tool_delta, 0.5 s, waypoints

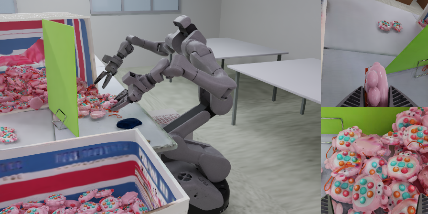R -429 608 2116, -56 73 -40, -59 -1 81, 119. L -233 526 1461, -77 61 18, -11 -42 90, 34. Base. Camera 760, 0 34 94, 100 0 0

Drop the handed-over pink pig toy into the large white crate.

R500504500499500500501 L522374478523515500466 B500500500
